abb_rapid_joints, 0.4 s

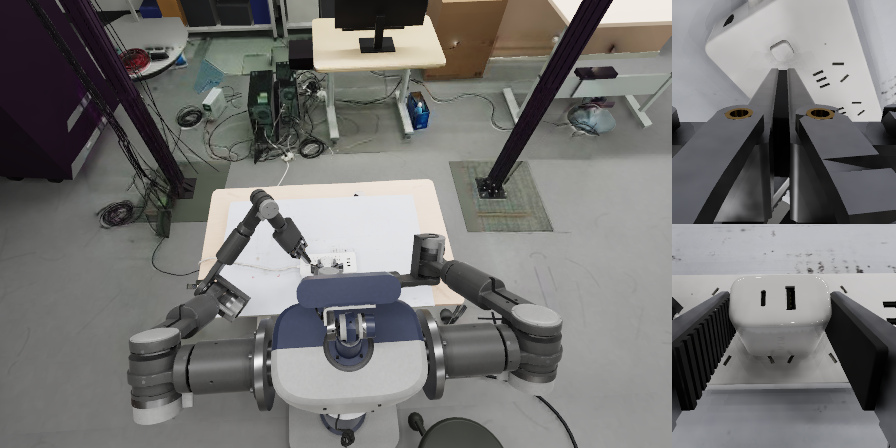R joints -42 108 6 -90 1 108 85, 425 33 67, 71 -1 -70, -2 -100 0, 48. L joints -124 -93 130 -93 -47 110 -118, 441 106 62, -21 -37 -90, 87 -49 0, 0. Camera -159 29 1236, 54 -3 -84, -6 -100 -1
T_ROB_R: MoveAbsJ [-42.0,107.5,5.7,-89.7,0.9,107.7,85.3], vmax, fine, tool0;
T_ROB_R: g_MoveTo 47.9;
T_ROB_L: MoveAbsJ [-123.6,-92.7,129.5,-93.1,-47.3,109.8,-118.5], vmax, fine, tool0;
T_ROB_L: g_MoveTo 0.0;

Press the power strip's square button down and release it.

T_ROB_R: g_MoveTo 62.9;
T_ROB_L: MoveAbsJ [-122.8,-92.4,130.0,-92.0,-46.7,108.4,-117.2], vmax, fine, tool0;
